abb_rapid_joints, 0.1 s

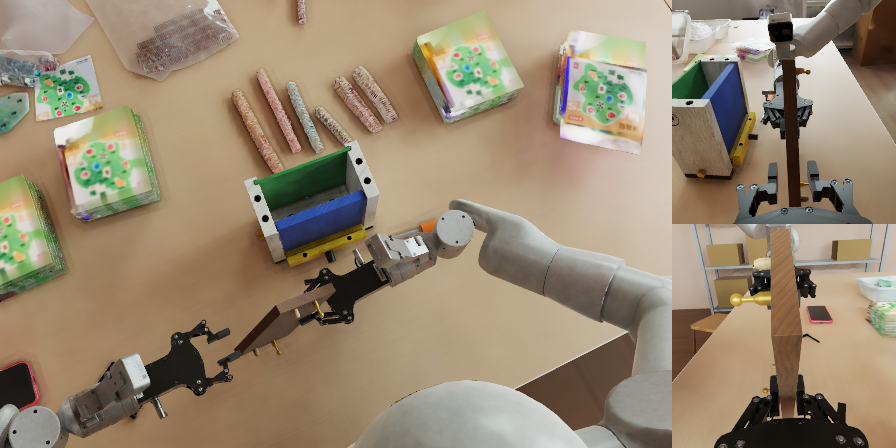R joints 28 34 -68 -76 45 -26 57, 292 59 129, -17 99 0, 99 17 0, 14. L joints -5 82 49 -102 -55 -32 -49, 274 181 181, 16 -95 -25, -99 -17 0, 28. Camera 130 64 1126, 27 -9 -96, -32 -95 0
T_ROB_R: MoveAbsJ [28.4,33.7,-67.5,-75.8,44.8,-26.1,57.3], vmax, fine, tool0;
T_ROB_R: g_MoveTo 13.9;
T_ROB_L: MoveAbsJ [-4.9,82.1,48.8,-101.7,-55.4,-31.7,-49.4], vmax, fine, tool0;
T_ROB_L: g_MoveTo 27.9;

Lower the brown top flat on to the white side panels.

T_ROB_R: g_MoveTo 0.0;
T_ROB_L: MoveAbsJ [-5.7,78.7,48.8,-103.2,-52.3,-28.7,-46.8], vmax, fine, tool0;
T_ROB_L: g_MoveTo 29.2;
